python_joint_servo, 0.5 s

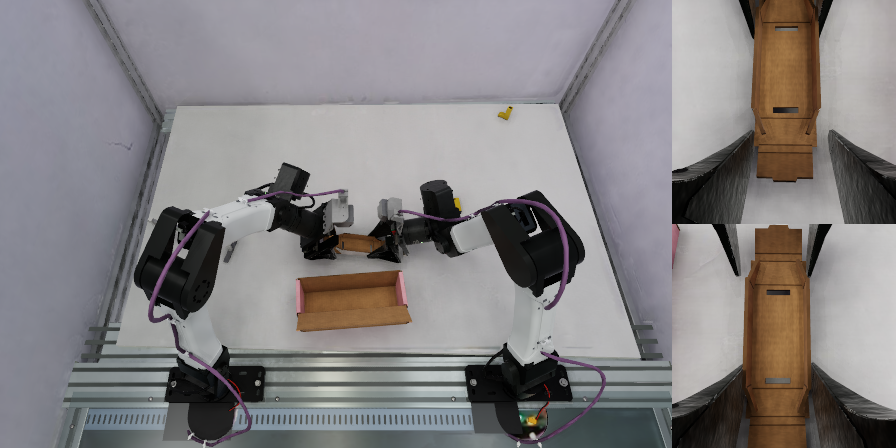R joints 23 113 46 29 -61 -36, 306 -24 20, 1 95 -31, 100 0 2, 45. L joints -25 104 60 -21 42 55, 303 63 35, 0 -75 -66, -100 -1 1, 55. Camera -167 21 946, 50 4 -87, 0 -100 -4
right.servo_j([0.408, 1.972, 0.798, 0.503, -1.063, -0.631])
right.gripper.move(0.045)
left.servo_j([-0.435, 1.819, 1.047, -0.363, 0.734, 0.952])
left.gripper.move(0.055)

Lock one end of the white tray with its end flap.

right.servo_j([0.405, 1.989, 0.791, 0.526, -1.082, -0.625])
right.gripper.move(0.049)
left.servo_j([-0.433, 1.815, 1.044, -0.356, 0.743, 0.955])
left.gripper.move(0.056)
